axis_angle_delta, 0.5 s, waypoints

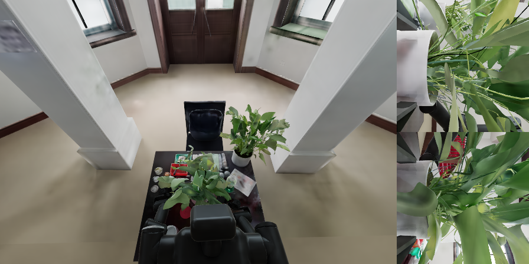R 355 -17 137, 34 92 20, 94 -34 -1, 107. L 380 101 139, 1 -98 20, -100 -1 0, 106. Camera -48 28 1284, 65 1 -76, -1 -100 -3

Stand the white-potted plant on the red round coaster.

right position: 0.2 1.8 0.1; rotation: 0.32 -0.35 0.88 1.5
left position: -0.5 -1.9 -0.1; rotation: -0.28 -0.13 -0.95 1.9; gripper: 10.7
